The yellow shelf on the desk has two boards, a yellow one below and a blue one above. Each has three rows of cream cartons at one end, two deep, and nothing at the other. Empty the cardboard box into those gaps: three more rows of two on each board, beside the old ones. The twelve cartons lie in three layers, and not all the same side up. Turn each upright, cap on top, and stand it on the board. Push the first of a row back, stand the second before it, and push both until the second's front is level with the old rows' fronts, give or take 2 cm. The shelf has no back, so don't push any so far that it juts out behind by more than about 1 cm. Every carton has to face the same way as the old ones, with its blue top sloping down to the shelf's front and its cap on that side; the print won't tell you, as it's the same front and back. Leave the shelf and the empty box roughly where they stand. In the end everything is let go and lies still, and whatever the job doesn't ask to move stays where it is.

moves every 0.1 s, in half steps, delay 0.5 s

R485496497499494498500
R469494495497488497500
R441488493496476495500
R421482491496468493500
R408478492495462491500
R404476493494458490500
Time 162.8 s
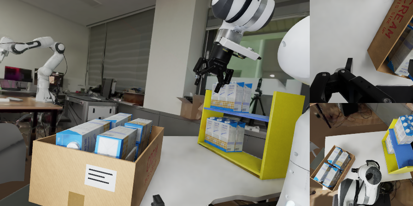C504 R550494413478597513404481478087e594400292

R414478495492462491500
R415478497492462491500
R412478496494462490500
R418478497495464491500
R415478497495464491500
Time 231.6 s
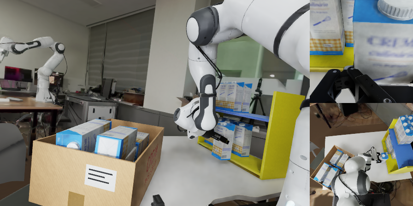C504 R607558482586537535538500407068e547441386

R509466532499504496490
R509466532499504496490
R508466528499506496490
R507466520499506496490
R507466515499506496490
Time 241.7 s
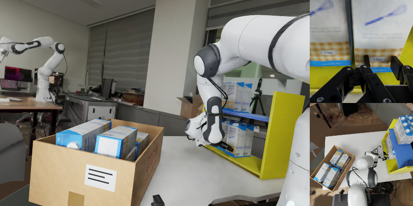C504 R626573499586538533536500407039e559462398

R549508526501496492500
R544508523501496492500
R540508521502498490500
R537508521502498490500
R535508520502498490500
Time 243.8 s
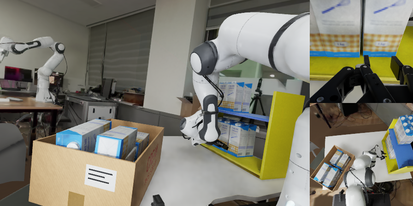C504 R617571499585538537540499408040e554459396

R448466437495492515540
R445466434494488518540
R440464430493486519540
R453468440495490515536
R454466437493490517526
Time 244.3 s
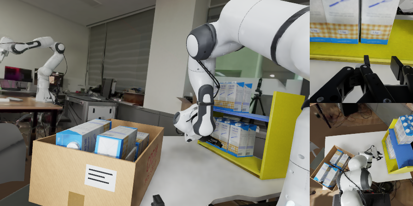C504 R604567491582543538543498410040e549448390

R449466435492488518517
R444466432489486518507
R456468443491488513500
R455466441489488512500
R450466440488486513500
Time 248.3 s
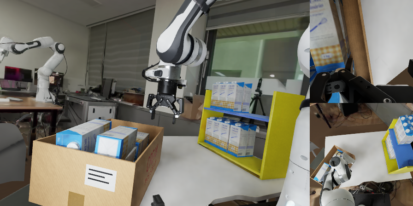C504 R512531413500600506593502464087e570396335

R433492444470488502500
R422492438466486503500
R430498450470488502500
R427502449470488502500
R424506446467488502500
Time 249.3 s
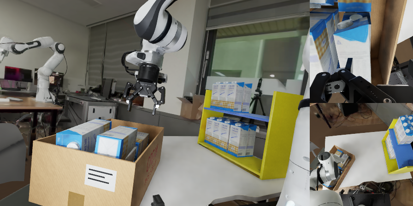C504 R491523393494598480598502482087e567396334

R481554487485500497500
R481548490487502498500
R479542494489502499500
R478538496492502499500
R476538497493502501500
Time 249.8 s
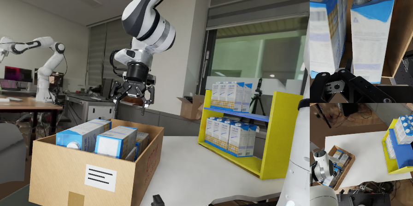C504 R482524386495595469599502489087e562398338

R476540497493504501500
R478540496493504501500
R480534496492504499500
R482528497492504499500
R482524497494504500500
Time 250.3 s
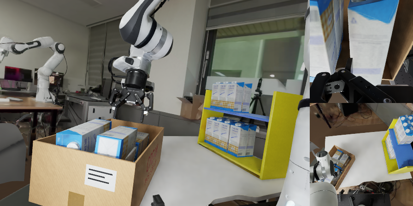C504 R483529384497594466600500490087e559400341

R482522500494504500500
R482520500494504500500
R483520499494504500500
R484520500494502500500
R490516504
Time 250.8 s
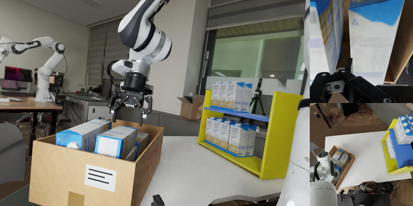C504 R482532383496594465600500490087e558400342

R494508505
R498502504
R501496502
R503494497
R505494496
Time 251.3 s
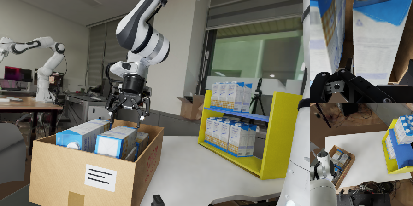C504 R480534383496593463599500489087e556401344

R505494496
R505494496
R505494496
R505494496
R505494496
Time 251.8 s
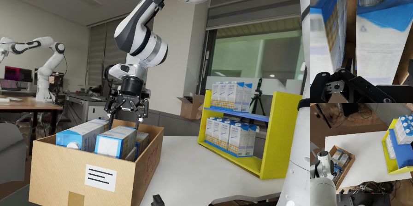C504 R479535384496593463599500489087e554402345

R505494496
R505496496
R505498496
R506500498
R506500498
R504502499
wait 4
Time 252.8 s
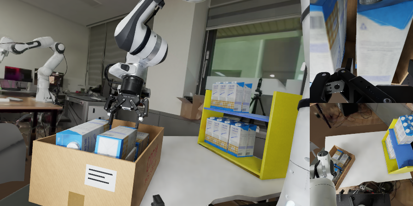C504 R479534383496593463599500489087e555402345

hold
R500506506
R499514508500496500500
R500530503
R499546496
R497564487
R490578482
R484580482
R485588473
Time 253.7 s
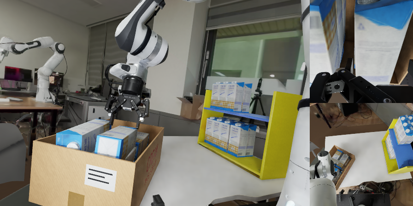C504 R480535383496593462599500490087e555402345

R486582475
R491564484
R493540495500500500460
R493524501501500502460
R493520501500500500460
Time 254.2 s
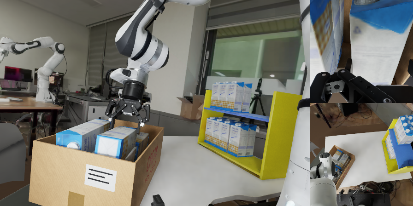C504 R481540382496593463600501490087e553403346

R503524497500498497460
R505526496500498497460
R505526496500498497460
R505526496500498497460
R505526496500498497460
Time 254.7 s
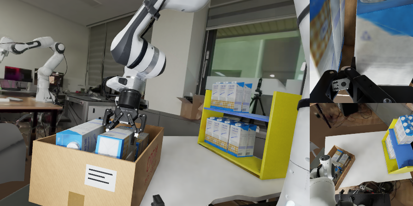C504 R479546379495593463600501490072e550405348

R505526496
R505526496
R505526496
R505526496
R503494500
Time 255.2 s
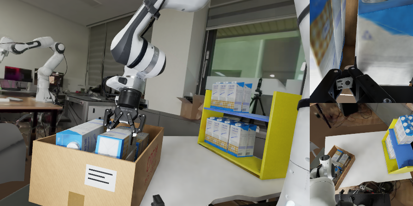C504 R479546380495593463600501490067e551405347

R501462504
R501428504
R501394504
R502364511
R500344518506502498490
R511340538516504497490
R525344553526506496490
R538370568536508495490
R547392576540510494490
R550416570539510496490
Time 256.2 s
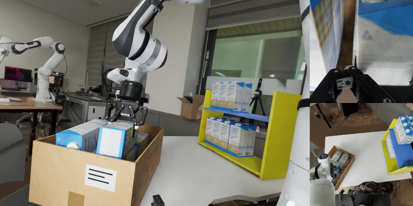C504 R480537379497592461600500492066e554402344

R553432573541510496490
R552440579546510498490
R545444577544510499490
R547444579547510499490
R549444582548510498490
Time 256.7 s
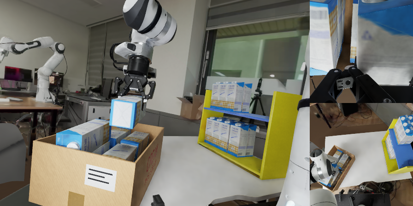C504 R485517388498597476600499491066e565397334

R545446580547508499490
R548448580547508499490
R551450583548508501490
R547452579548508501490
R550456579548508501490
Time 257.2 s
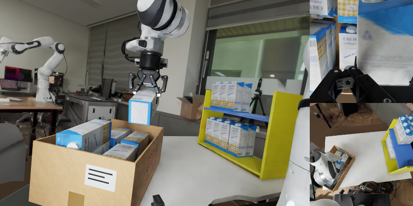C504 R496512400503600497599497487066e573394327

R552458579550506499490
R550458576548506501490
R551464575548506501490
R553468576548506501490
R554470575550504499490
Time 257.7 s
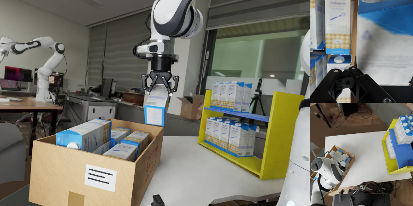C504 R508510412508598520598496483066e578394322

R556478574547504499490
R553482570547504499490
R552486569545504500490
R530484559537502503490
R527492559532500504490
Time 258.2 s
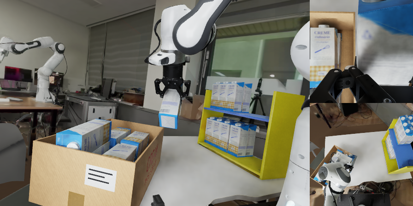C504 R522511423514590542597495478066e579394320

R527498561533500501490
R535506565535500501490
R524502558528500502490
R528506560528502502490
R532508562531502499490
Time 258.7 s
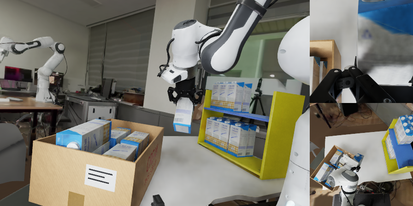C504 R538515432521577560596495473066e578394321

R539512569534502497490
R528504563528502499490
R528512563527502501490
R532516565528502499490
R540522568531502499490
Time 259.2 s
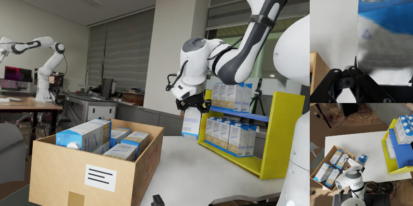C504 R549523436524568569596496471066e576394328

R531516563527500501490
R531524560524500500490
R531526560524500500490
R537532564527500501490
R527524559523500502490
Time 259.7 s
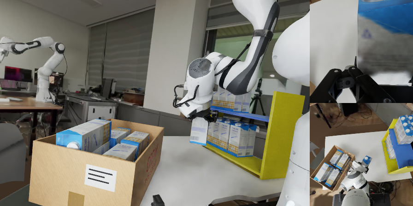C504 R560531441529558576594496467066e574396339

R528532557523500502490
R531536558523500502490
R537540558525500502490
R530536553521500503490
R525534550518500503490e510548573
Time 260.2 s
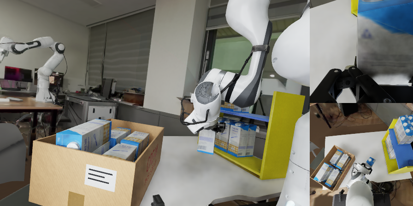C504 R571540444533549581593496465066e572401352

R516526549518498503490e511544562
R512518548518498503490
R504512544517498504490
R498506541515496505490
R496500541515496505490
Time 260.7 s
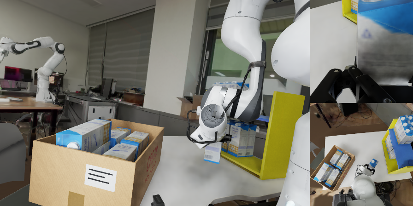C504 R580551447536542583592496462066e572408366

R494496539515496505490
R499494538515498505490
R499494538515498505490
R500494537515496505490
R496490535515496505490
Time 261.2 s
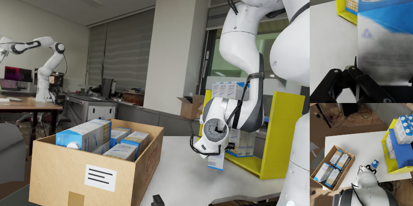C504 R585558448538539584592495461066e572415375

R493486535512496505490
R489482533512496505490
R488480532512496505490
R488478532512496505490
R488478532512496505490
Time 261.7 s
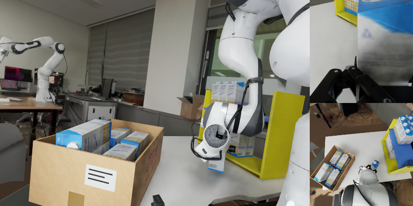C504 R587560449538537585592495460066e573418378

R489482528510498505490
R492488518507498505490
R495494507
R497498500
hold
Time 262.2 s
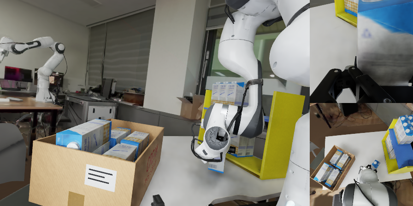C504 R587560451538535586592497461066e573419379

R497500497
R499500496
hold
hold
hold
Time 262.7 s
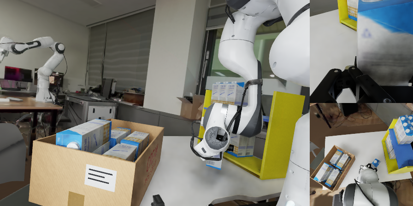C504 R586559454536533587592500462066e573419379

R500510497497500500490
R499520498
R499528498494500502490
R498536501494500502490
R497540505493500504490
R497542508493500504490
R495534510494500502490
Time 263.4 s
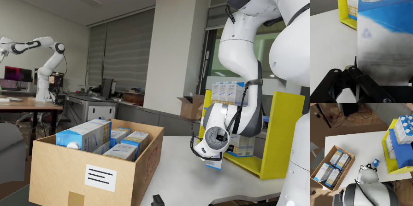C504 R586559453536533587592500462066e573419379

R495534510494502502490
R495532510493502504490
R497534508493502504490
R495540504493502504490
R497544500493502504490
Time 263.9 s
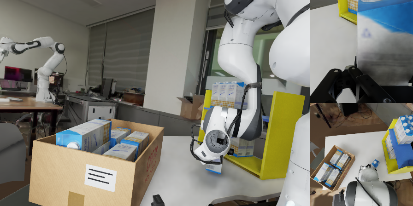C504 R586564452535536586593500462066e573421382

R496546495493502504522
R496548490493502504522e484526519
R496548490491502505522e484526519
R498548489490502504516
R500548487490502504506
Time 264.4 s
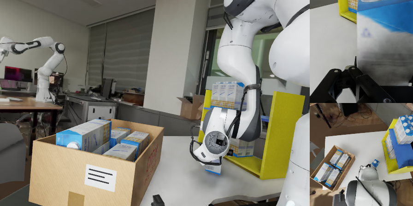C504 R586564453535536586593500462066e573422382

R501548486489502502500
R500548484489500502500
R500548484489500502500
R498546486489500502500
R495536491491500502500
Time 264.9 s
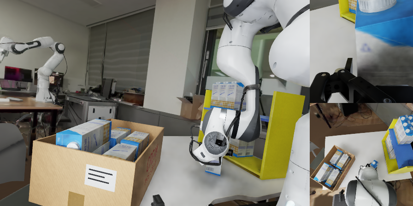C504 R586564454535535587593501462088e573423383

R497522497494502502500
R500510500
hold
R503496500
R503494497
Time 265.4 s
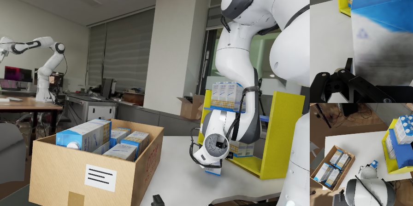C504 R586568452535537586593500462088e572424384

R502494496
R500494497
R500494497
R499494498
R499494498
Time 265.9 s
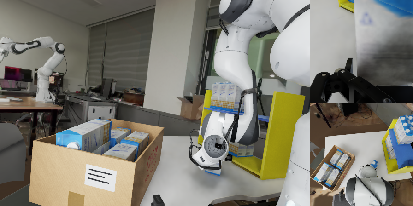C504 R585571452535540585593500462088e571426385

R499494498
R499494498
R499494498
R499494498
R497496497
R499498496
R499498496
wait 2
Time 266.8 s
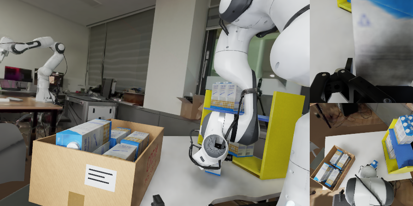C504 R586571452536539585592500461088e571426385

hold
hold
hold
R493494482
R486488465
